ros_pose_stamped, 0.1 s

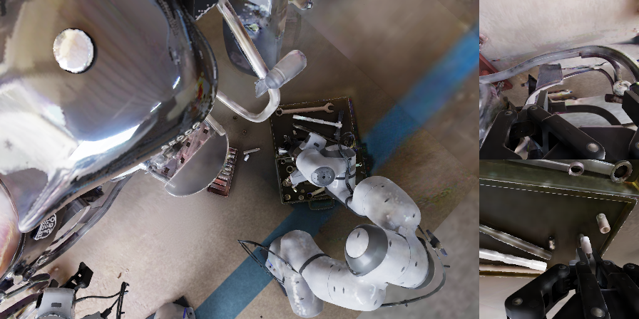R 386 -488 57, 48 -9 -87, 23 97 4, 10. L 348 323 367, 47 1 -88, -2 100 0, 88. Camera 314 -201 1399, 8 -6 -100, -50 -87 1
right_pose: {position: {x: 0.3865, y: -0.4882, z: 0.0571}, orientation: {x: 0.118, y: 0.960, z: -0.013, w: 0.253}}
right_gripper: {position: 0.0103}
left_pose: {position: {x: 0.3483, y: 0.3232, z: 0.3673}, orientation: {x: -0.011, y: 0.970, z: 0.000, w: 0.242}}
left_gripper: {position: 0.0885}

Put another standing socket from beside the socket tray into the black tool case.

right_pose: {position: {x: 0.3865, y: -0.5138, z: 0.0569}, orientation: {x: 0.085, y: 0.962, z: -0.021, w: 0.258}}
right_gripper: {position: 0.0000}
left_gripper: {position: 0.0886}
